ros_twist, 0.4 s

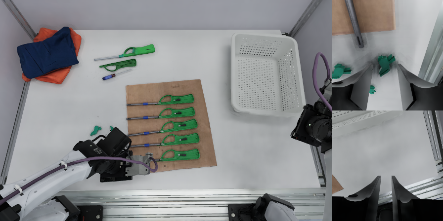R 226 -400 185, 45 -20 -87, -40 -92 0, 20. L 147 184 18, -2 -22 -97, -100 0 2, 37. Camera 10 10 870, 39 -2 -92, -1 -100 1

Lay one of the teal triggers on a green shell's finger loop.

right_twist: {linear: {x: 0.000, y: 0.000, z: 0.000}, angular: {x: 0.00, y: 0.00, z: 0.00}}
right_gripper: {position: 0.018}
left_twist: {linear: {x: 0.000, y: 0.000, z: -0.001}, angular: {x: 0.00, y: 0.00, z: 0.00}}
left_gripper: {position: 0.037}
